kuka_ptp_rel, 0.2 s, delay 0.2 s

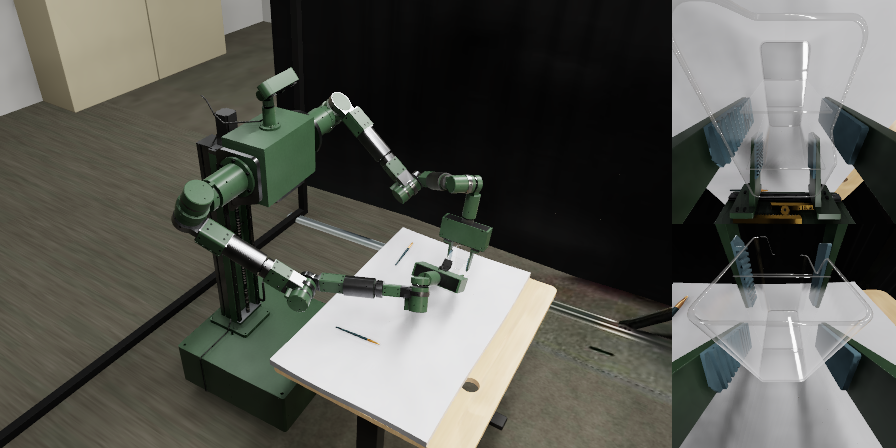R joints 149 -104 -99 -34 58 75 -76, 684 121 63, 5 86 -50, 100 -6 0, 61. L joints -142 -94 125 -72 -37 110 -130, 687 173 76, -1 -17 -99, 100 -4 -1, 62. Torso joints 562. Base. Head 0 50. Camera 1129 -1349 1280, -42 71 -56, 86 51 0

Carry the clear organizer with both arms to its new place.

R: PTP_REL {A1 -1.20, A2 0.74, A3 -0.10, A4 -3.55, A5 -0.05, A6 1.64, A7 1.68}
R: GRIP(47.5)
L: PTP_REL {A1 -0.04, A2 -0.72, A3 0.27, A4 -1.14, A5 0.02, A6 1.09, A7 -1.34}
L: GRIP(48.0)
